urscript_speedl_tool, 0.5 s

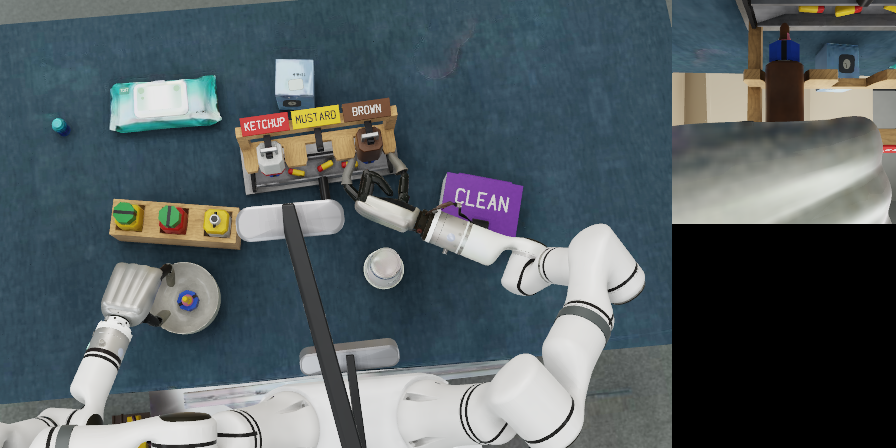R 65 1402 376, -12 44 89, -99 0 -14, 58, tips -21 88 129, -33 140 146, -32 81 87, -42 81 67, -56 83 54. L -296 1464 143, 42 91 -7, 15 0 99, 42, tips -3 91 124, 13 131 146, 18 80 84, 35 78 77, 50 82 63. Camera 1569, 0 98 19, 100 0 0

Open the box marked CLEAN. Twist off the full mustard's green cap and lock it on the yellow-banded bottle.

speedl(in_tool([0.013, -0.033, -0.043, 0.17, 0.42, 0.11]), a=5) # right
rq_move(116) # right
set_thumb([0.000, 0.000, 0.000]) # right
set_index([0.000, 0.000, 0.000]) # right
set_middle([0.000, 0.000, 0.000]) # right
set_ring([0.000, 0.000, 0.000]) # right
set_little([0.000, 0.000, 0.000]) # right
speedl(in_tool([0.052, 0.091, -0.066, 0.00, -0.01, 0.01]), a=5) # left
rq_move(106) # left
set_thumb([0.001, -0.008, 0.009]) # left
set_index([-0.001, 0.012, 0.001]) # left
set_middle([0.000, 0.000, 0.000]) # left
set_ring([0.000, 0.000, 0.000]) # left
set_little([0.000, 0.000, 0.000]) # left
